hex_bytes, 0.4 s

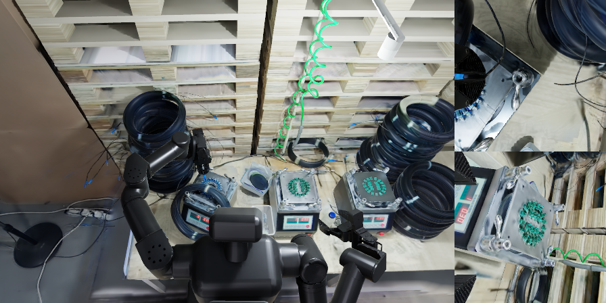R 462 1188 466, -32 58 75, 92 2 38, 105. L -119 1191 702, 0 100 0, 98 1 21, 5. Camera 1518, 0 82 57, 100 0 0

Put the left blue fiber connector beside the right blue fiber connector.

8008008008008008000008686948037FF7FF8CDFFF
